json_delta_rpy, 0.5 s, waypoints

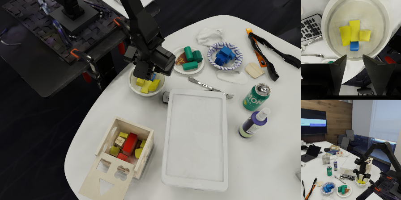R 357 63 84, -6 23 -97, -95 -32 -2, 41. Camera 724 -342 845, -32 34 -88, 74 67 0

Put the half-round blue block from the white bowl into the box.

{"arm": {"position": {"x": -2.4, "y": 3.5, "z": -49.2}, "rotation": {"roll": 1.9, "pitch": -2.0, "yaw": 2.3}, "grip": 0.48}}
